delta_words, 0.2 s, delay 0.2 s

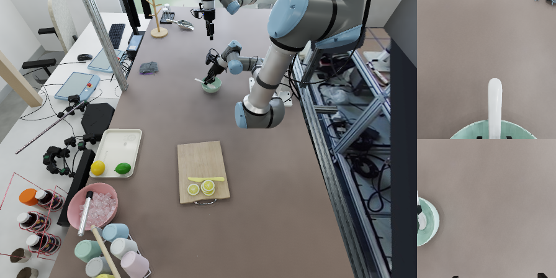R 14 779 1376, 4 98 -21, -19 22 96, 87. L -12 938 1127, -56 83 3, 4 -1 100, 28. Camera 1004, 0 82 58, 100 0 0

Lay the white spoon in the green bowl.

R right 0 open 1 L left 4 up 87 near 54 tipaway 0 open 39
